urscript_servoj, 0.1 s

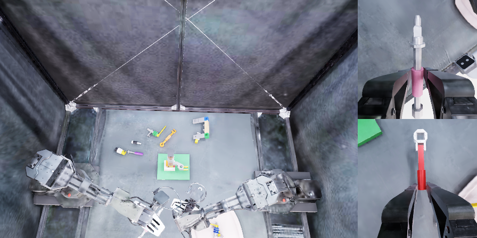R joints 20 33 -6 -19 87 141, -72 -76 52, 43 -27 -86, -45 -89 5, 11. L joints -23 4 12 0 64 -76, -164 100 162, -7 -16 -99, -61 -78 16, 16. Camera -214 17 1256, 43 -1 -90, 2 -100 3
servoj([0.3406, 0.5703, -0.1002, -0.3253, 1.5207, 2.4667]) # right
rq_move(208) # right
servoj([-0.4040, 0.0676, 0.2113, -0.0007, 1.1102, -1.3275]) # left
rq_move(187) # left

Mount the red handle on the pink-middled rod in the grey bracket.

servoj([0.3302, 0.5187, -0.0463, -0.3366, 1.4913, 2.4228]) # right
rq_move(255) # right
rq_move(255) # left
